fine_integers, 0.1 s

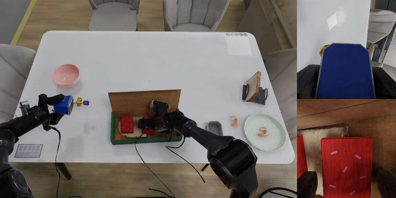R 338 -19 35, 23 38 -89, -4 -91 -40, 67. L 380 328 174, 73 -49 -48, 47 -15 87, 53. Camera -3 -5 896, 49 -1 -87, -1 -100 1
33779,-1884,3513,-27151,1189,-3027,6677,37983,32796,17395,17901,11205,5185,5340

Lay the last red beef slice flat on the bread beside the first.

33794,-1680,3100,-27179,1200,-2996,6696,37977,32789,17390,17910,11198,5184,4646
